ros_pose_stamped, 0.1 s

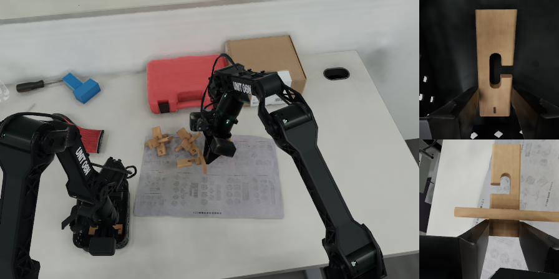R 367 -67 126, -45 42 -79, 89 12 -44, 28. L 229 202 16, -1 0 -100, 100 -8 -1, 28. Camera -136 -28 949, 56 -5 -83, -9 -100 0
right_pose: {position: {x: 0.3670, y: -0.0675, z: 0.1259}, orientation: {x: -0.663, y: -0.675, z: 0.008, w: 0.323}}
right_gripper: {position: 0.0284}
left_pose: {position: {x: 0.2293, y: 0.2024, z: 0.0160}, orientation: {x: -0.734, y: -0.679, z: 0.001, w: 0.003}}
left_gripper: {position: 0.0284}

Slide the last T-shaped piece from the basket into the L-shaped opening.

right_pose: {position: {x: 0.3672, y: -0.0677, z: 0.1259}, orientation: {x: -0.663, y: -0.675, z: 0.008, w: 0.323}}
right_gripper: {position: 0.0000}
left_pose: {position: {x: 0.2295, y: 0.2023, z: 0.0247}, orientation: {x: -0.734, y: -0.679, z: 0.000, w: 0.002}}
left_gripper: {position: 0.0000}
